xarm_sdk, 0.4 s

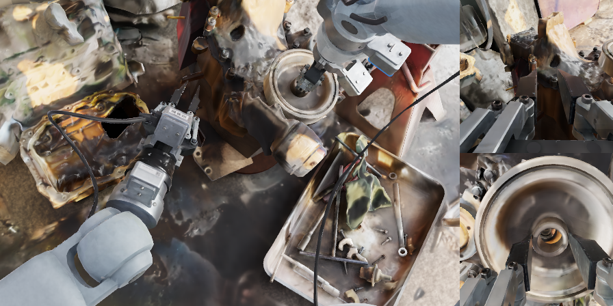R 519 -288 405, 21 10 -97, -56 83 -3, 36. L 525 -74 497, 79 -59 -18, -61 -74 -27, 20. Camera 104 6 1195, 38 -13 -92, -33 -94 0
right.set_servo_cartesian([519.1, -288.0, 405.2, -178.1, 13.2, -145.5])
right.set_gripper_position(301)
left.set_servo_cartesian([524.7, -73.8, 496.5, -123.9, -71.3, -94.2])
left.set_gripper_position(164)

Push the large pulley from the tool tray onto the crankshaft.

right.set_servo_cartesian([525.5, -287.0, 404.5, -178.5, 13.6, -145.5])
right.set_gripper_position(0)
left.set_servo_cartesian([524.7, -73.8, 496.5, -123.9, -71.4, -94.2])
